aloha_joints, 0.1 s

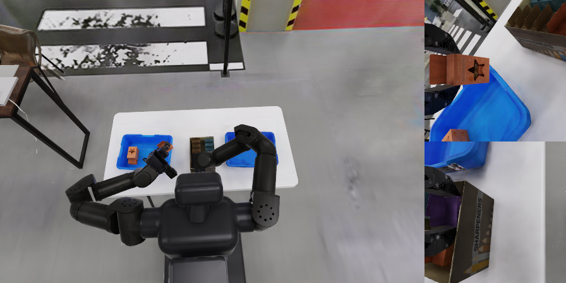R joints -96 -13 131 -108 28 16 67, 399 -47 88, 35 -20 -91, 0 98 -21, 50. L joints -45 63 -77 -129 -73 25 -63, 476 201 186, 73 1 -68, -41 81 -42, 50. Camera -140 -38 1397, 46 -3 -89, -5 -100 1
[-0.788, 1.106, -1.342, -2.253, -1.274, 0.439, -1.105, 0.48, -1.673, -0.232, 2.288, -1.889, 0.481, 0.286, 1.173, 0.48]

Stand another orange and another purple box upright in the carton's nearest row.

[-0.788, 1.106, -1.342, -2.253, -1.274, 0.439, -1.105, 0.44, -1.673, -0.232, 2.286, -1.881, 0.480, 0.279, 1.172, 0.62]
